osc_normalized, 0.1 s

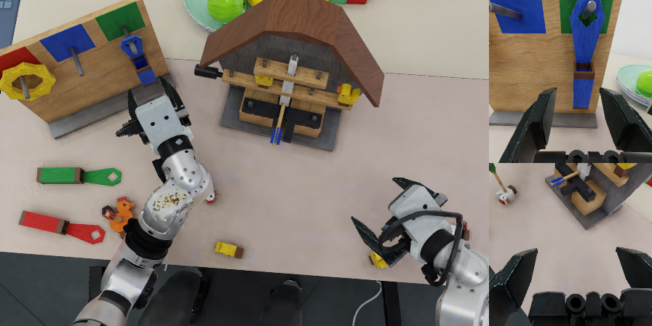R 261 -237 142, 59 54 -60, 72 -69 8, 82. L 412 122 145, 86 50 -12, 50 -86 0, 46. Camera 141 -49 820, 24 2 -97, 7 -100 0

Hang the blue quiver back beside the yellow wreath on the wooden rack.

[0.000, 0.000, 0.000, 0.000, 0.000, 0.000, -1.00, 0.002, 0.002, -0.001, 0.002, 0.002, 0.003, -0.14]
